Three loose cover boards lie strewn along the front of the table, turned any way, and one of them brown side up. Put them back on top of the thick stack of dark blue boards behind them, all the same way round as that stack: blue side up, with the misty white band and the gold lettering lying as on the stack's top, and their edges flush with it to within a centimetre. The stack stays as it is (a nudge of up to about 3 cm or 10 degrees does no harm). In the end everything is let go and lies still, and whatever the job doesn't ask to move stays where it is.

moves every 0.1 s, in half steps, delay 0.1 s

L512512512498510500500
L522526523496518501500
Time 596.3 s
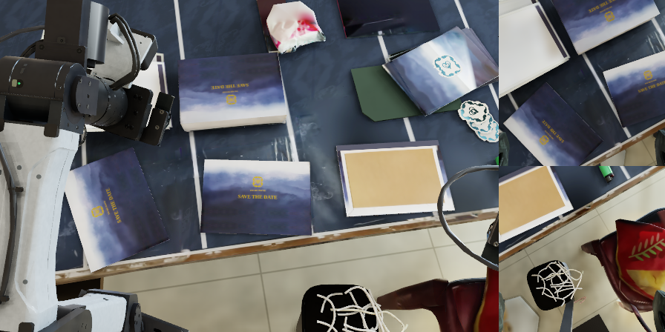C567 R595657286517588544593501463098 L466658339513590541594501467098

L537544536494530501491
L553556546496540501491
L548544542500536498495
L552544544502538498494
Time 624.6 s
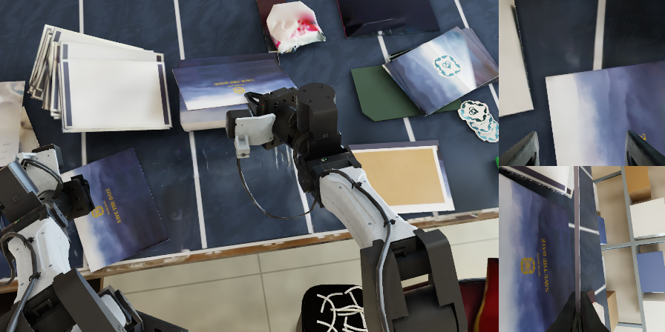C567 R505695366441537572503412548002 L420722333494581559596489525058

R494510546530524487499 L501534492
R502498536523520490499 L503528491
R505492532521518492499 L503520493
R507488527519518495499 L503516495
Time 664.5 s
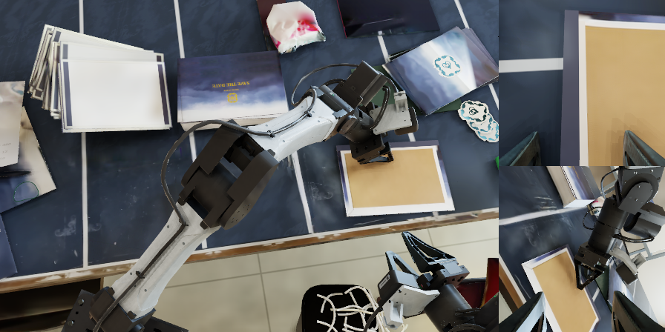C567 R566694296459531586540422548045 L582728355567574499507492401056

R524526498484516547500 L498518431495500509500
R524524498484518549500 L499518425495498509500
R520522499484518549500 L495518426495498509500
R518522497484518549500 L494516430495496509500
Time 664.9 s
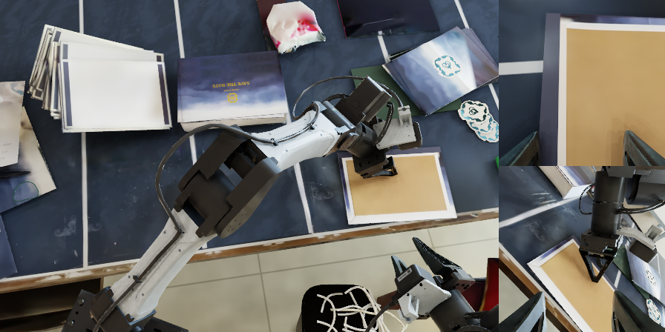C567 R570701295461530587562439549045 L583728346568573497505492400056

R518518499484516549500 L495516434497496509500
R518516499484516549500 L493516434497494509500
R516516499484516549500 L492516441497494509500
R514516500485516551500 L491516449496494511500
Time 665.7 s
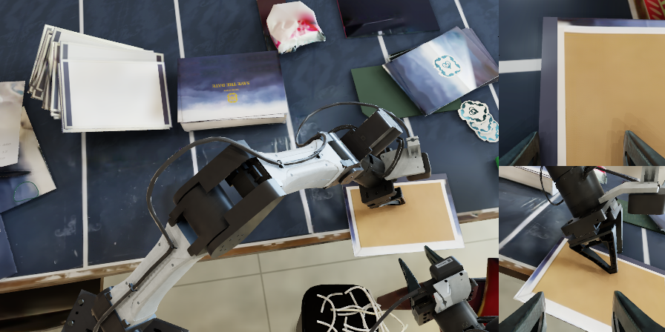C567 R575708294464528589590486541045 L585728332568573497505491401056

R514516500483516552500 L480450528499494508500
R514516500483516552500 L478424536501494504500
R512514500486514547500 L466412552506490499500
R510512500487512543500 L454402563509486494500
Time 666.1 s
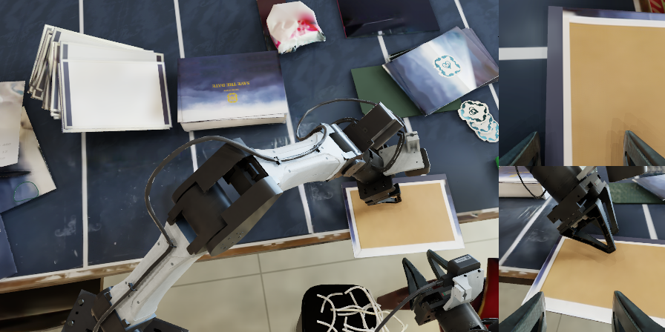C567 R578711294465527590594513533045 L581727333563577495508487401056

R510510500488510539500 L447396568510484490500
R510510500490510536500 L441400567512484490500
R510510500490510534500 L435414560511484492500
R510508500490510534500 L432426554509484494500
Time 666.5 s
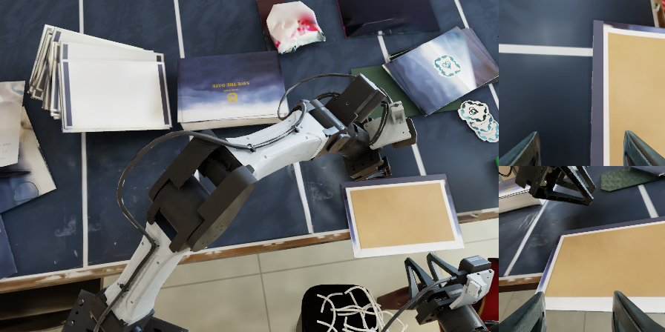C567 R579714294466527590591533525045 L573716343565576502516489402056

R508504501494506523500 L452442539509488494500
R508504501494506525500 L450438537509488494500
R511506502492506526500 L446434538511488494500
R513508502491508530500 L435426544511484494500
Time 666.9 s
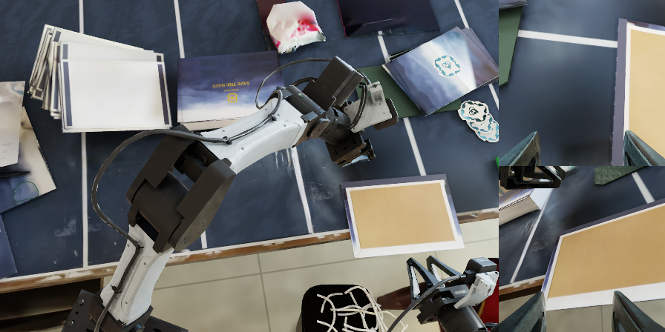C567 R580715294466527590587546519045 L565711349565575507523489403056

R513504504494506521500 L446432542513488494500
R515502504494506523500 L444432538513486494500
R515502505494508523500 L439436533511486494500
R517506503493510528500 L427436535511484496500
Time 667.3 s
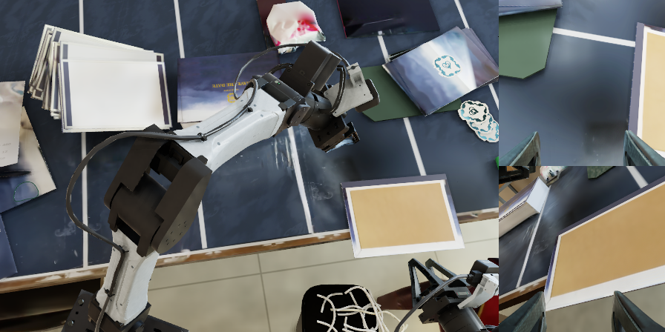C567 R581717293467527590580558512045 L556704355566574513530490405056

R513504504496506521500 L441438535511486494500
R515504504496506521500 L439436533513486494500
R515504504494508523500 L433440526513486496500
R519506503493510528500 L423438525511484496500
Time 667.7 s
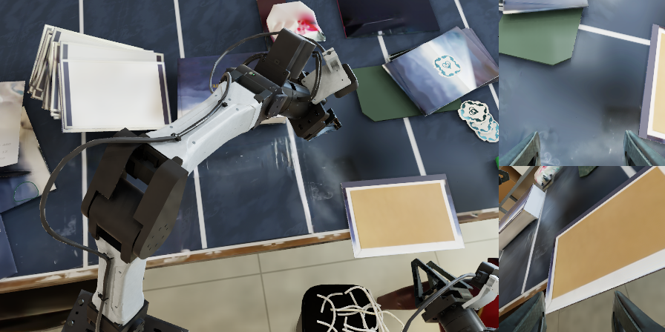C567 R582718293468527591573569506045 L547699359565573520537492408056

R515504504496506521500 L438442527513486496500
R515506504496506521500 L435440525513486496500
R517506503494508523500 L432444518513486496500
R519508503493510528500 L420442518511482496500
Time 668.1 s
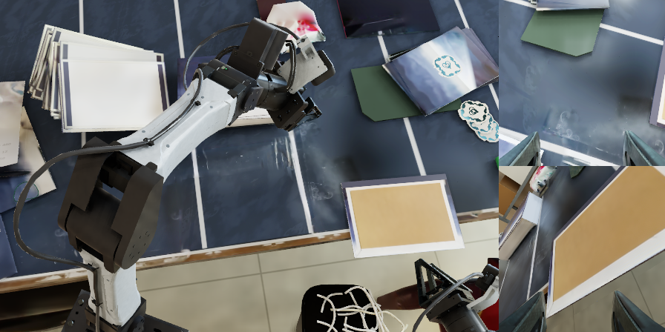C567 R583720293468527591563577499045 L536694363564572526544493411056

R515504504496508521500 L434446518512486498500
R515506504496508521500 L434444516514486498500
R517508503494508523500 L430450508514484498500
R518512501493510528500 L416450506514482498500
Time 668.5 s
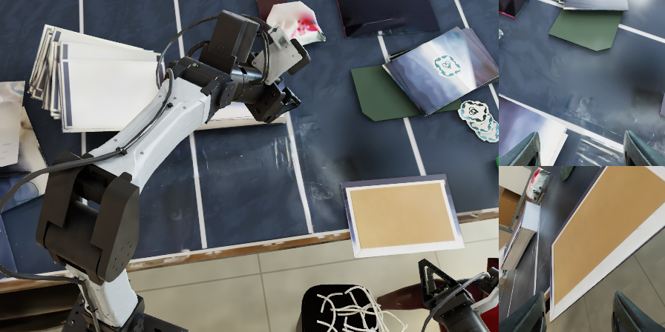C567 R585722293470527591553584492045 L526689365563571533551494414056

R517508503495508519500 L431450510514484498500
R514508502493508519500 L430448508514484498500
R514510502494510521500 L427452502514484500500
R518516501490514526500 L414454497512480500500
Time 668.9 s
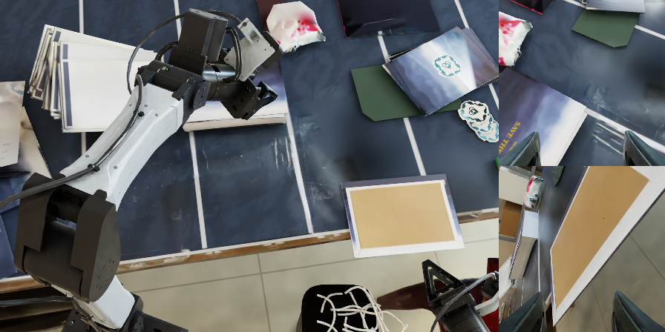C567 R586723293471528592542590486045 L515684366561569540559496419056

R516514501492510522500 L429458502512484500500
R518516501491512520500 L431456498514484500500
R523518502491514520500 L428462492512482500500
R524524500488518522500 L410462487512478500500
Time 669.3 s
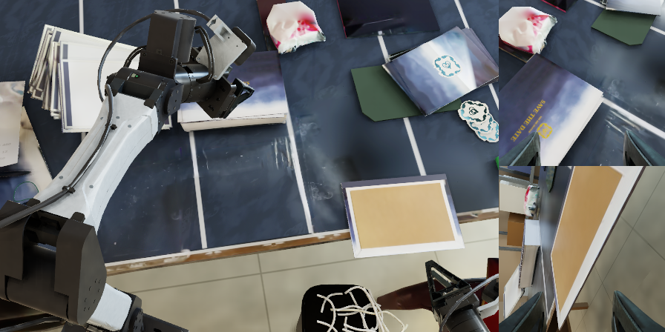C567 R587725292472528592530593480045 L504680366557567547566497425056

R523518502491516516500 L430460492512482500500
R525518502490518514500 L433460487514482502500
R525522504488520514500 L430466482513482502500
R525528502485524519500 L413470477513476502500
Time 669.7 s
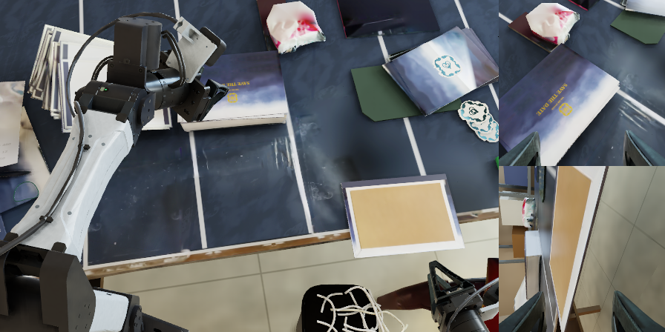C567 R589727292476530592518595474045 L492677364553566554573498431056

R520524501486518515500 L429470486513480502500
R520520501490518510500 L434470481514482502500
R520518501489518508500 L431476475513480502500
R518520501489520508500 L415478468513474504500
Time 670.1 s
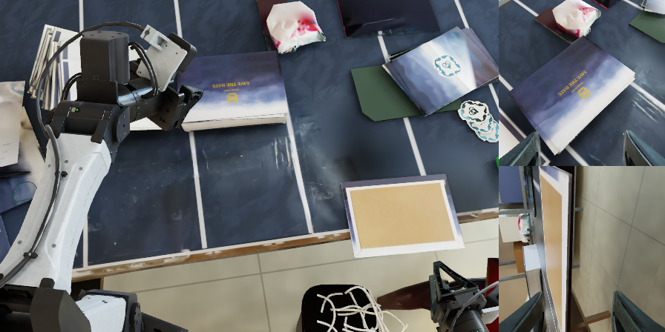C567 R591729293481533593508594468045 L481674360547564561580500439056

R514518502491516506500 L437472476513480504500
R511514502494510501500 L440474472513480504500
R509510503496506499500 L433482467513478504500
R506508501 L417490455511470504500
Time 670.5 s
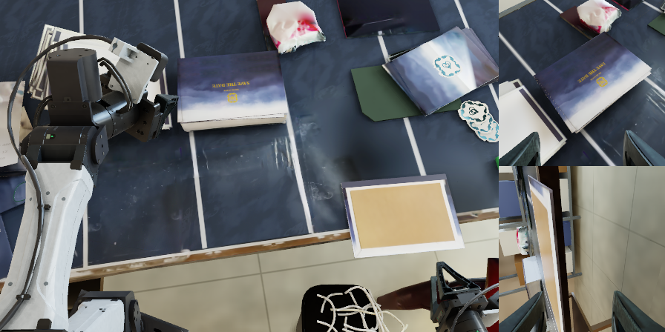C567 R593731293486535593502594465045 L471672356540561568586502449056

R504508501 L437484466511478504500
R502508500 L445486465513478506500
R502508500 L445492465511478506500
R502506500 L441498462511476506500
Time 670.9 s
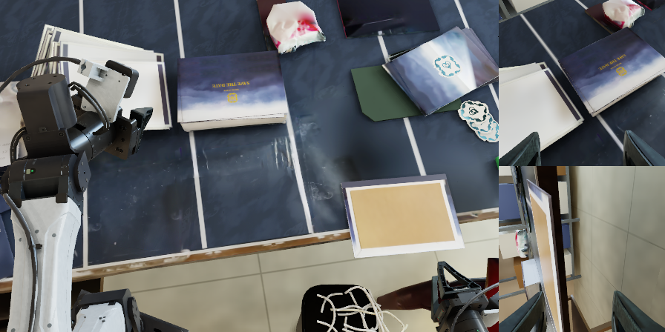C567 R594731293487536592502593464045 L461672350531559575591504460056

L446488467511478506500
L459490477509484507500
L468494479507486507500
L473498482507488505500
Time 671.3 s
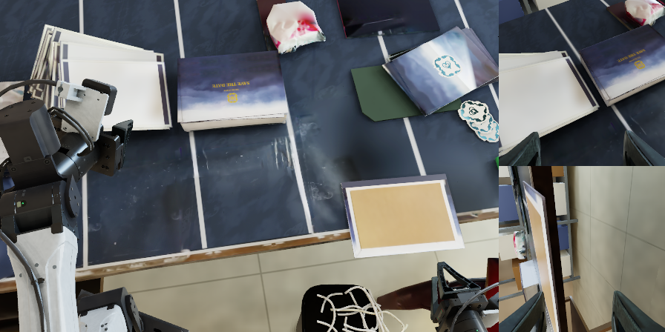C567 R594732293488537592501593463045 L453672344522557579595505470056

L475496482507488507500
L475494484507488507500
L478492488507490507500
L476494488507488507500
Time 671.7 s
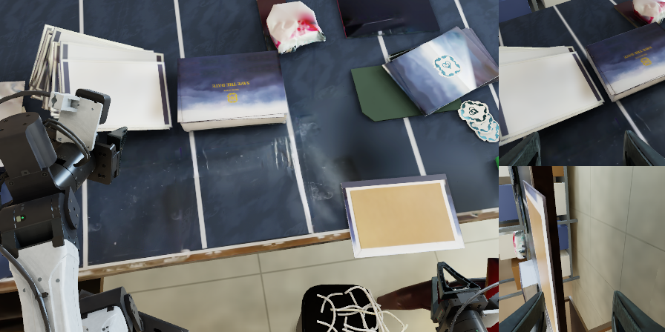C567 R594732293488537592502593463045 L451673342519556581596506474056

L474494488505488505500
L478494490505490505500
L481490493505492507500
L487492496505494505500
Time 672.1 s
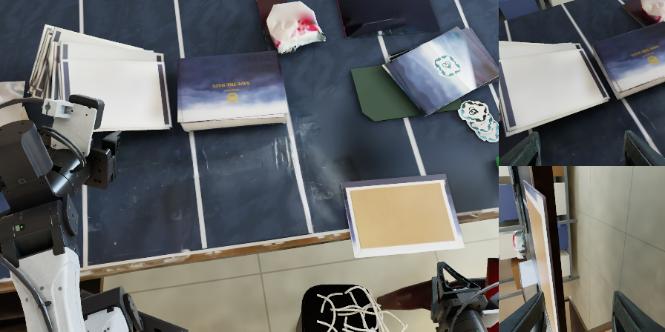C567 R594732293488537592502593463045 L448673340516556582597506477056

L487492498505496505500
L487492498505496505500
L489490498505496505500
L494492499505498505500
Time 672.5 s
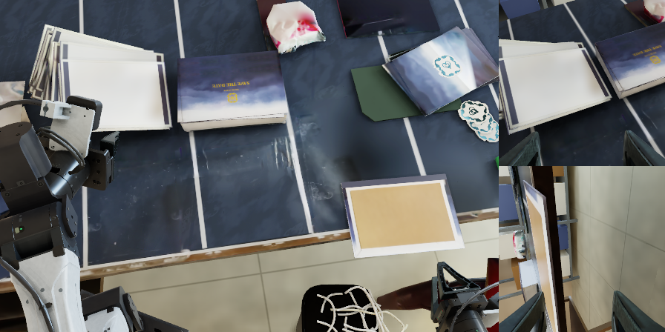C567 R594732293488537592502593463045 L447673340514555582597506478056

L494494501505498505500
L494496503
L494496503
L495494505
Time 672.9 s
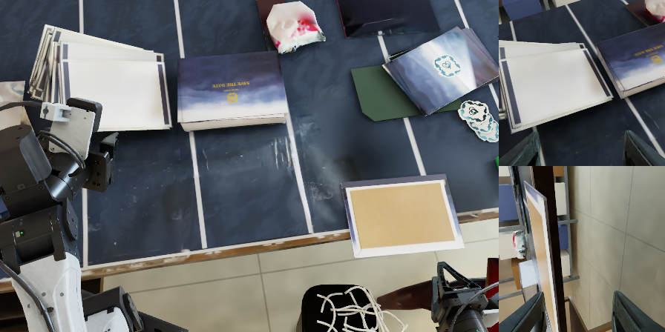C567 R594732293488537592502593463045 L447673339513555582597508479056

L497494505
L498494502
L498496502
hold
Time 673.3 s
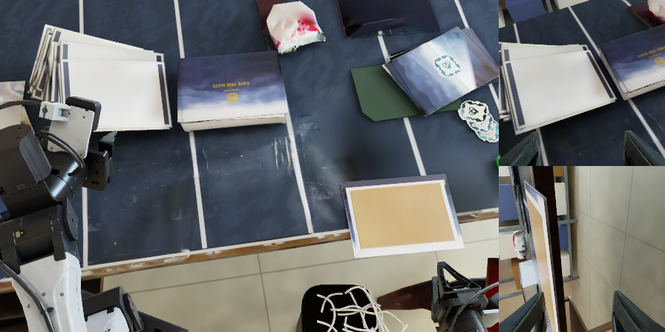C567 R594732293488537592502593463045 L447672340512554583597509480056

hold
hold
hold
R496500521
R493500542500498500500
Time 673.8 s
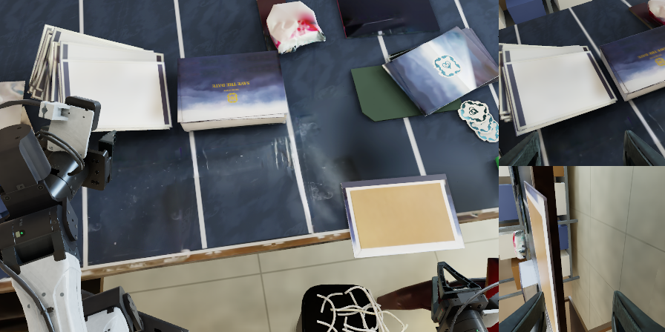C567 R594732293488537592502593463045 L447672340512554583597509480056

R495498564502498500500
R504496572
R512492569502506498490
R513490563502508498490
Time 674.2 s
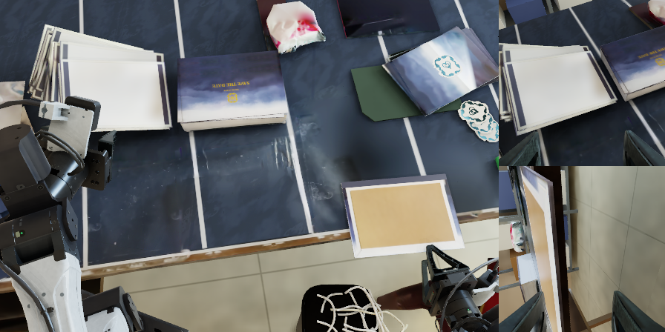C567 R590733302481537591504593463043 L446672340512554583597509480056

R515486542502510498480
R515486526500510500485
R514482512498510500479
R512472512500508500486
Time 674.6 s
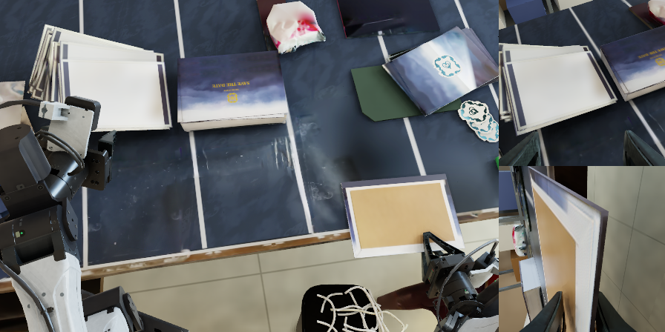C567 R590731309482536591504593464017 L446672340512554583597509480056

R510460512500508498486
R505474503492508501491
R501476506492508501496
R498480511495508505500
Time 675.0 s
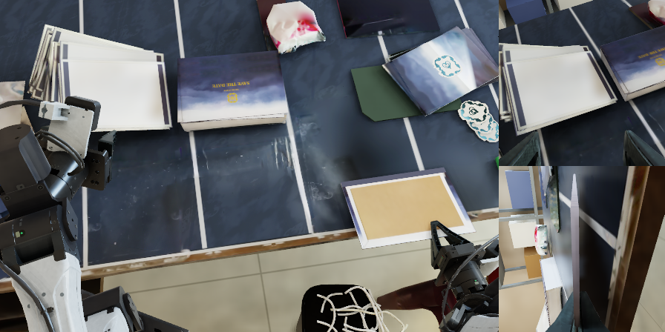C567 R591721313482530594505595471002 L446672340512554583597509480056

R488456537509502503500
R482432560520498501500
R472426572521490494499
R466426573520482488499
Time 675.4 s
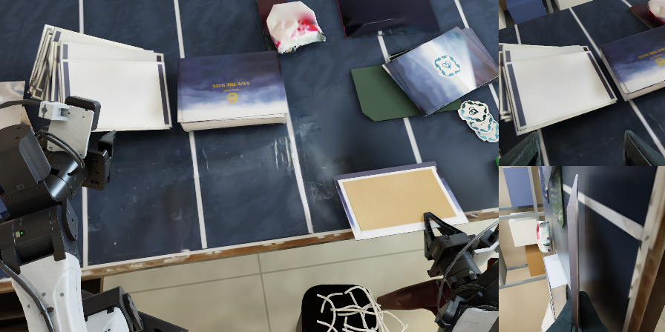C567 R586718318478529593503596471002 L446672340512554583597509480056

R464436563516482485499
R459442554513480483499
R450444549511478482499
R446442550511476480499
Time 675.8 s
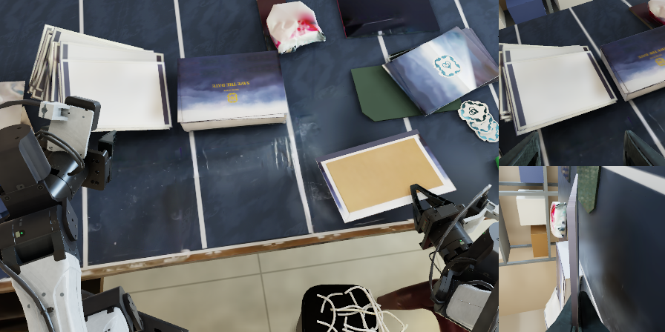C567 R579711328468524591511597478002 L446672340512554583597509480056

R430430555514474475499
R418420557516470473499
R408408553517472469499
R409402548518476464499
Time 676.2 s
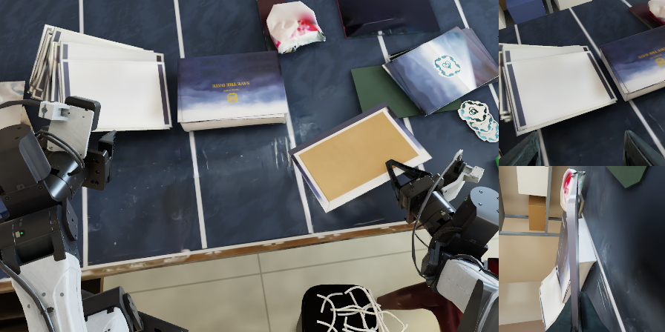C567 R566703337454523586524596486002 L446672340512554583597509480056

R415394535519484460499
R421392526519488456499
R441396512516498455499
R460400503516506453499
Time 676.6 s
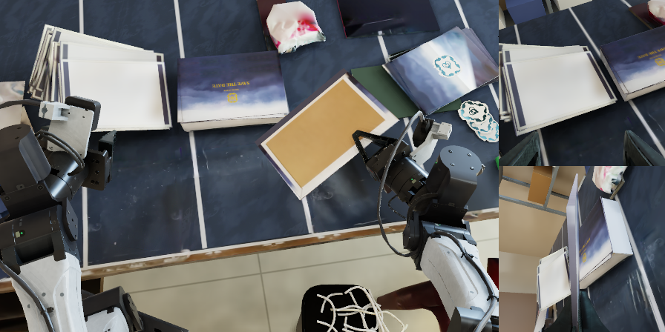C567 R549688343446525580542591500002 L447672340512554583597509480056

R487434498526502441499
R508464499538494426499
R519488503552484404499
R517490503564474387499
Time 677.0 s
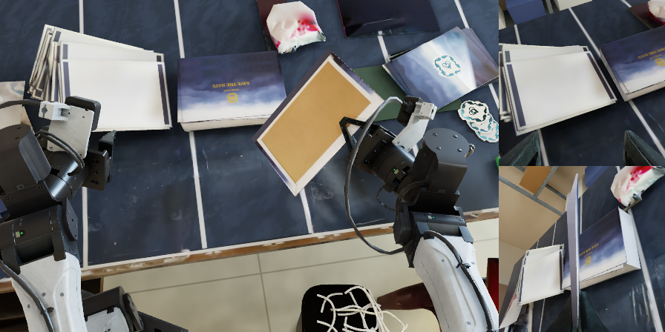C567 R543679343449529581565575514002 L447672340512554583597509480056

R515482504576466375499
R513476504581462370499
R513474504583458368499
R511474504584458366499
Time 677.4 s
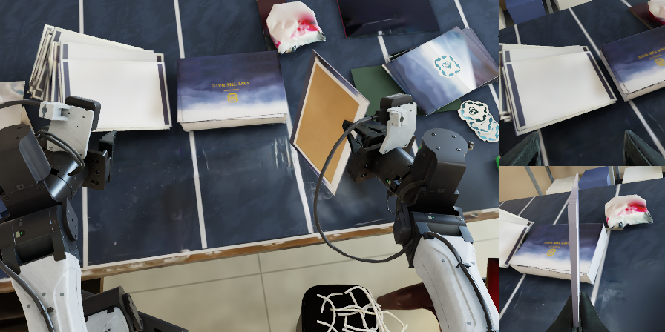C567 R545681343450532581587521545002 L447672340512554583597509480056

R511474504584458366499
R511472504586458365499
R511472504580462377499
R511472504574464386499
